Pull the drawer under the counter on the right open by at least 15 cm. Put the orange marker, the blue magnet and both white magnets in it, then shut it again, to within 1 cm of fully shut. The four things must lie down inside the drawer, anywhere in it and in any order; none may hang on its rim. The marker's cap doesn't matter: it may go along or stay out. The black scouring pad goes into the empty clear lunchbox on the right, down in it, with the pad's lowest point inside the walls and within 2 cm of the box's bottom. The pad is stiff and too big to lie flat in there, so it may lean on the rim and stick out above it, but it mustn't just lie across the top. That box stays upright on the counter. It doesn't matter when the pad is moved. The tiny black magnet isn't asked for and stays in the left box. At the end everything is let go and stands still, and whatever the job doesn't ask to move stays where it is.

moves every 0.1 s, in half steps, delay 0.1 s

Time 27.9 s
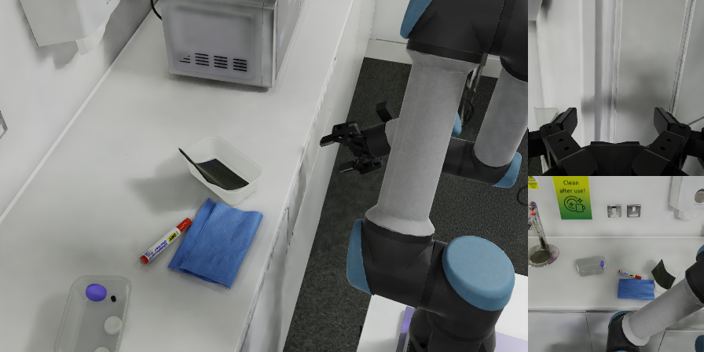C546 R544770519418554521553584489084

R494546501498506511500
R497526501499504506500
R499512502
R500504504
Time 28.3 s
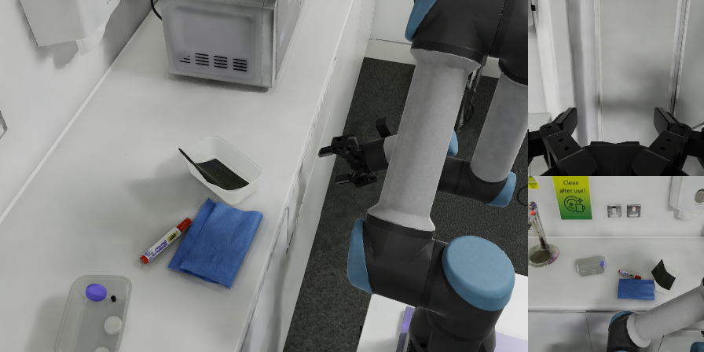C546 R543775519417551523549586487084

R501500506
R502500504
R502498504
R502498504
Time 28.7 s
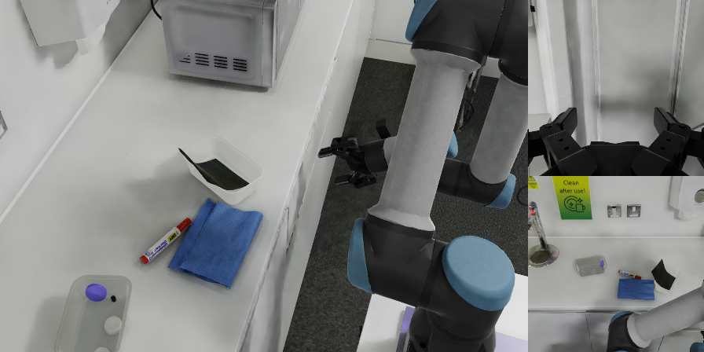C546 R543775519417550523548586486084

hold
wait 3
R489514507
R480528513
R468544520
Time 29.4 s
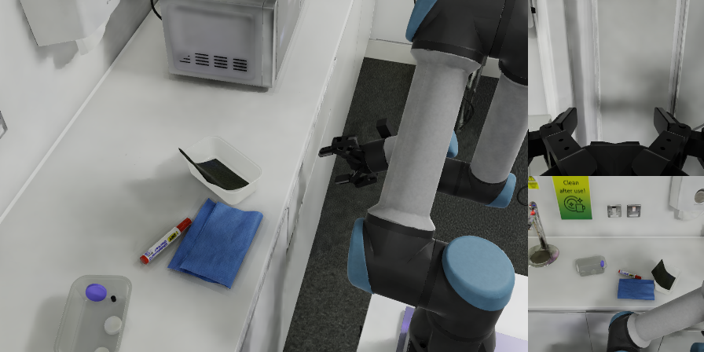C546 R543776520417550523548586486084

R461556525
R455554526
R452550524
R451538519
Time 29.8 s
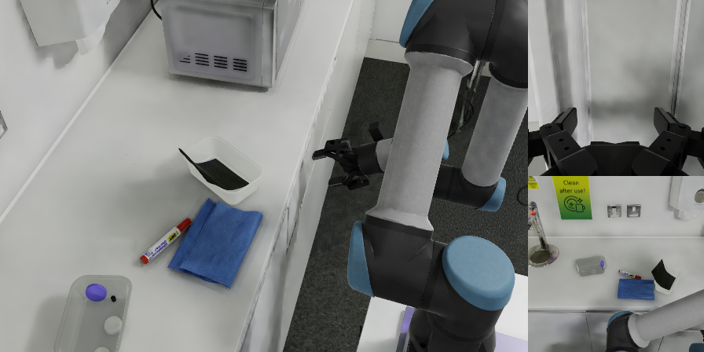C546 R538782523417550523548586486084

R450528516
R458522511
R467520508
R476522504
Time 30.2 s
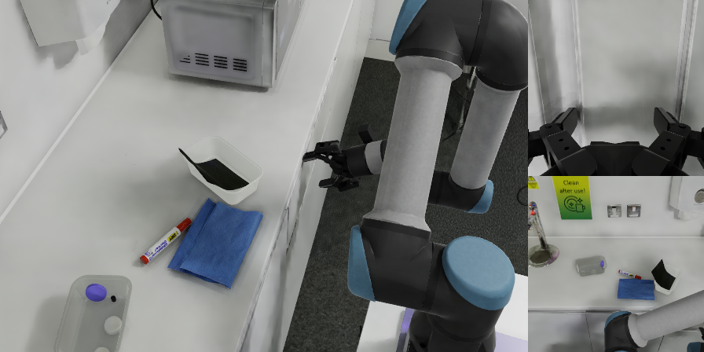C546 R533785525417550523548586486084

R486524500
R491520499
R494514499
R497510498
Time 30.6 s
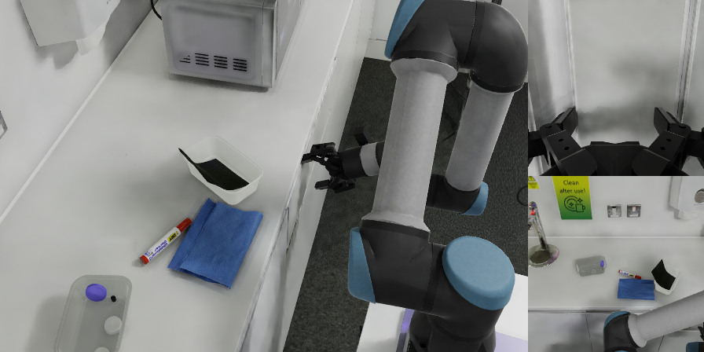C546 R532788526417550523548586486084

R497506498
R498506496
R498506496
R498504496
R498504496
R506502494
R515498491
R529498487
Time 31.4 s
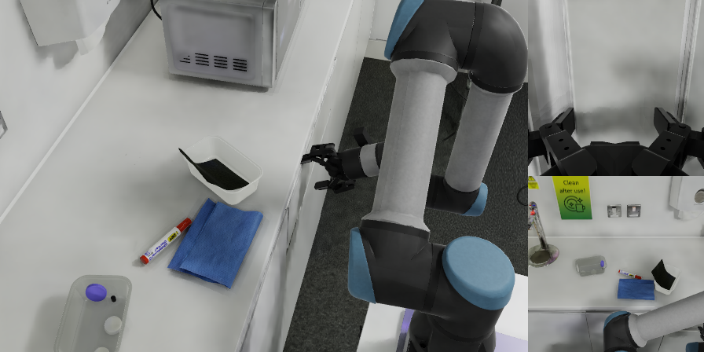C546 R532788526417550523548587487085

R540498485
R558498479
R571498476
R588498472
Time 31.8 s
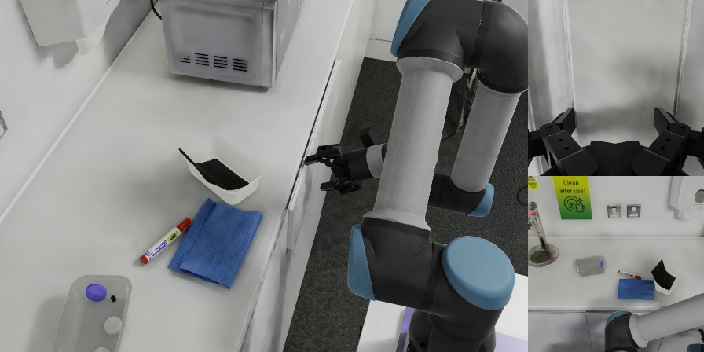C546 R537787524417550523548587486084

R600500468
R608500466
R614500465
R617500464
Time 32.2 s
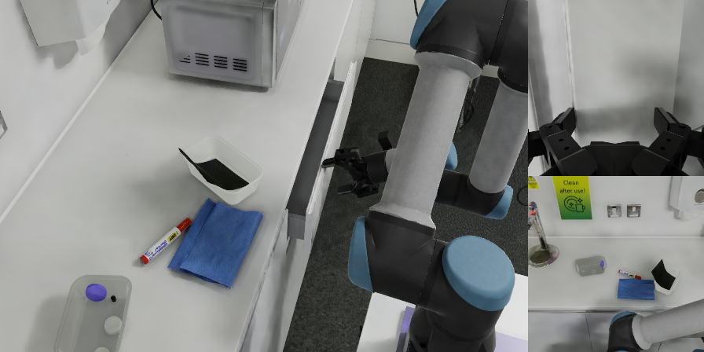C546 R549787521417550523548587486085

R618500462
R617500464
R614500465
R602500469
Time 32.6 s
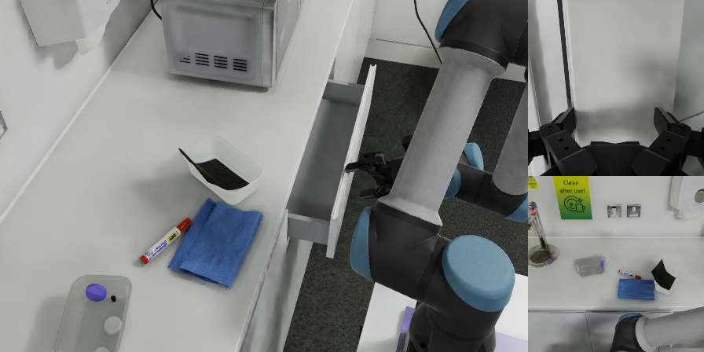C546 R563787517417550523548587486085

R591500472
R573500477
R559500480
R542500486
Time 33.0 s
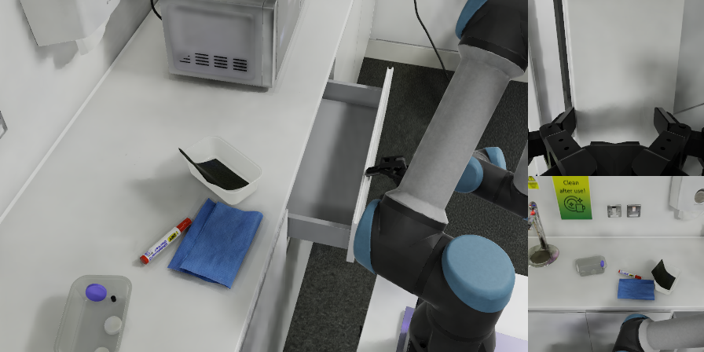C546 R573787514417550523548587486085

R525500490
R513500494
R508500495
R504500498
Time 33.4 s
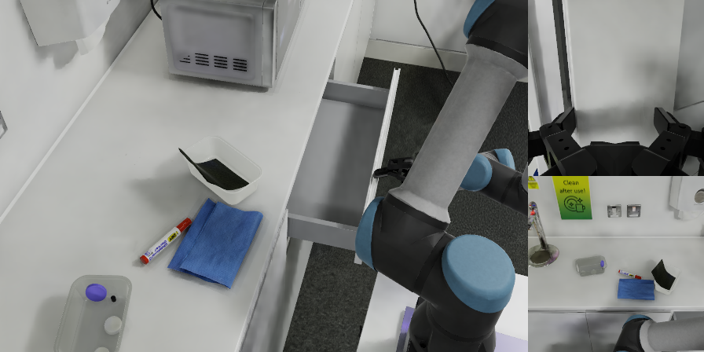C546 R576787513417550523548587486085

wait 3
R501470498499500497500
R501440498497500493500
R501392498489506479500
R499354497483512466500
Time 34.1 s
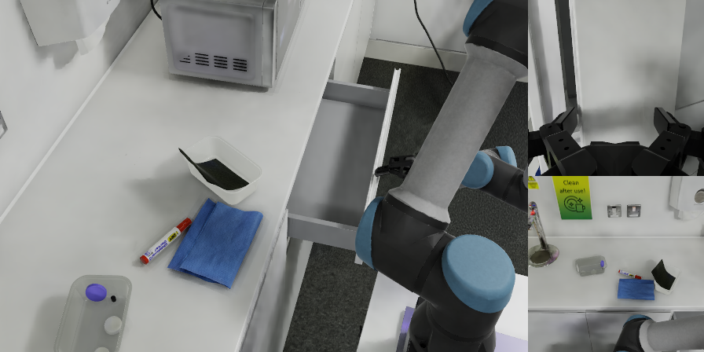C546 R577783514418551523549586485084

R500322496476518455500
R499302494473522445500
R487294487468524438500
R473292479467526432500
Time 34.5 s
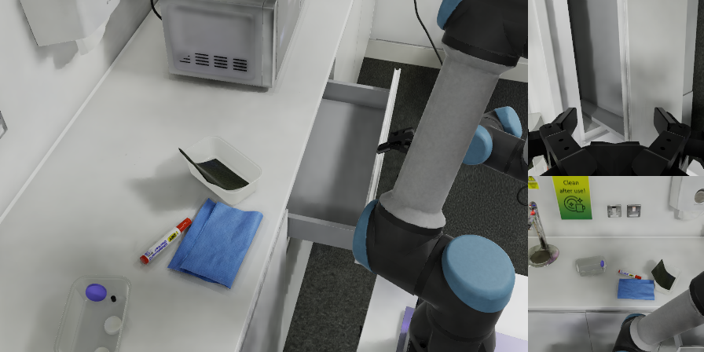C546 R578762514431569522563573473084

R435310460470524439490
R403330444475522445490
R367366427481518455481
R341398415486514465481
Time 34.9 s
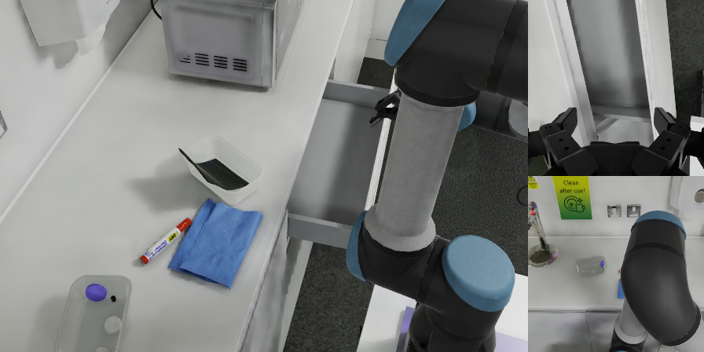C546 R569740509452586518576550459076

R324426405489512472480
R314446398489510476481
R310458396490508478480
R307462394489508479481
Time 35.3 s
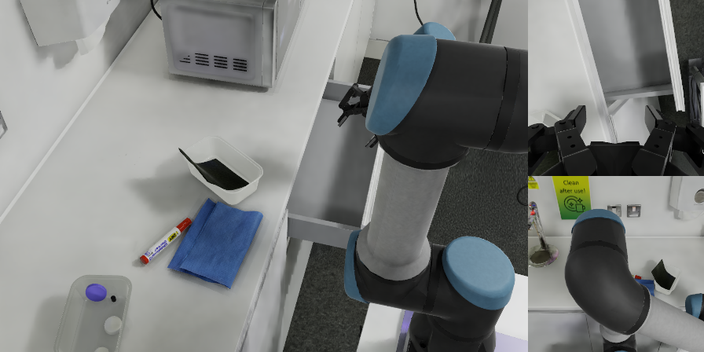C546 R548730498464592515579539452057

R307468394489508479481
R304470395489508479483
R306476396492508479490
R303480396492508479492
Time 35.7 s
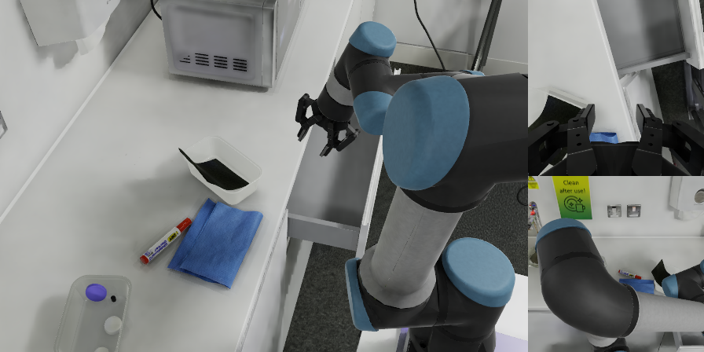C546 R525727486472595511580529448039

R304488395492508479500
R303492396492508479500
R304504395489508479500
R303514396489508479500
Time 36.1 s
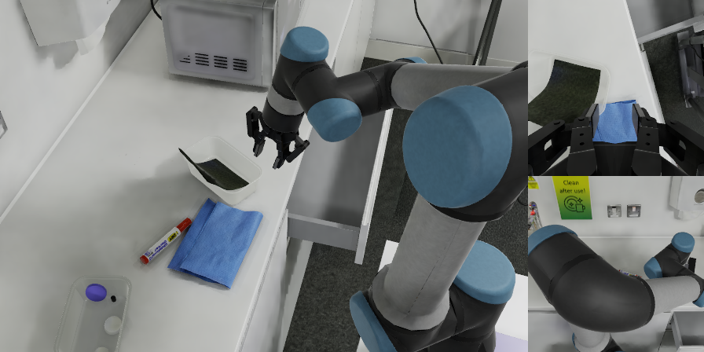C546 R501725474481598508581520444038

R306534396489508479500
R307550397490508478500
R319568401490508478500
R327582407492506479500
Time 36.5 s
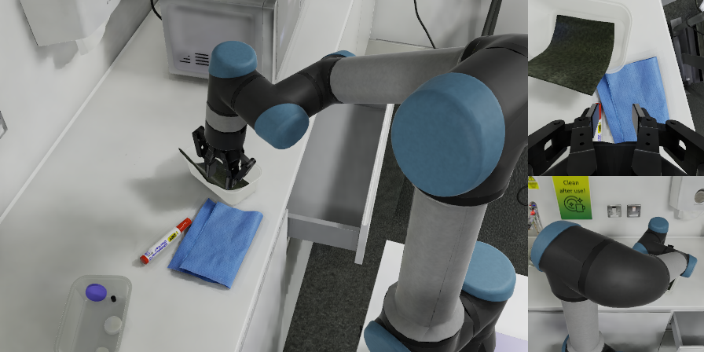C546 R478729462490599504580510441038

R350584419493506481500
R370582429493504484500
R403566447494504487500
R429552458496502491500
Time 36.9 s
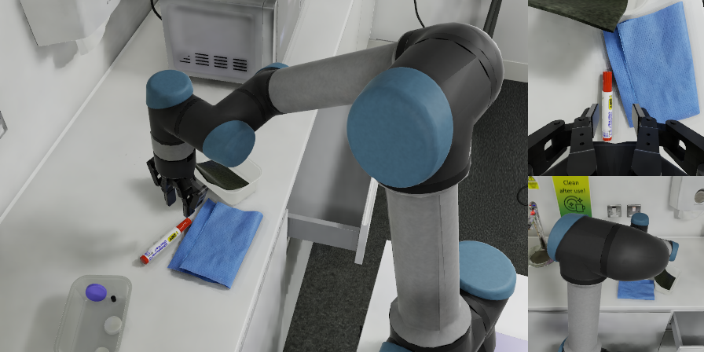C546 R460739453498600501579503439038

R456534473497502493500
R475522484
R486512492
R493508496
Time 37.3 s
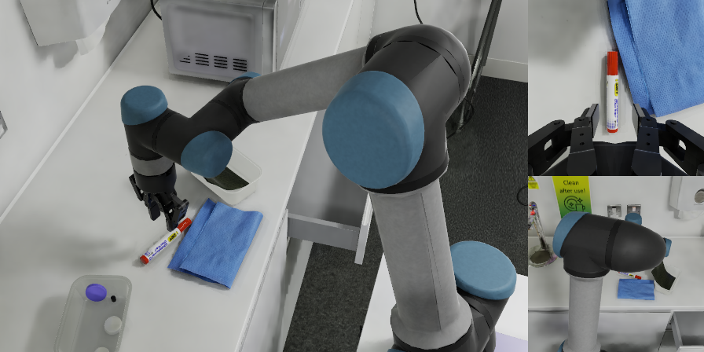C546 R455742450500600500578500438038

R497504498
R499504497
hold
hold
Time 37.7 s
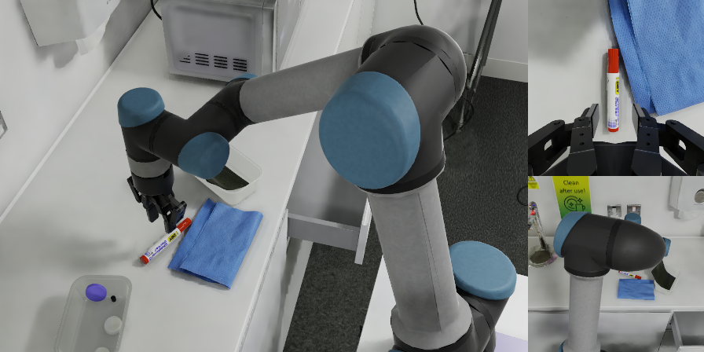C546 R455743450501600500578499438038

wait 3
R501526503
R500554504
R500580504
R501596506
R501588506
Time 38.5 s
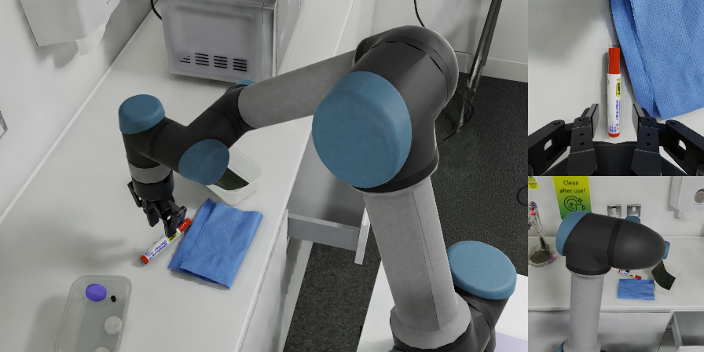C546 R454749450500600500578500438038

R502576504500502500500
R502552504
R503534502
R503520502
